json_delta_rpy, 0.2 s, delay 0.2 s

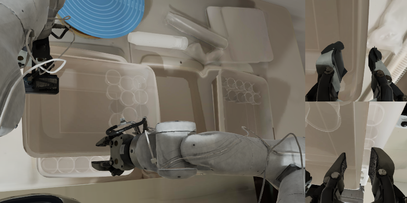R 248 -90 113, 13 23 -97, -99 4 -12, 37. L 425 66 109, -45 -7 -89, 3 100 -9, 38. Camera 165 199 851, 24 -51 -83, -15 -86 49

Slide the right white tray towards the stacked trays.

{"right": {"position": {"x": -1.1, "y": -0.3, "z": 5.0}, "rotation": {"roll": -0.1, "pitch": 0.0, "yaw": 0.0}}, "left": {"position": {"x": -0.2, "y": -0.1, "z": 3.5}, "grip": 0.32}}
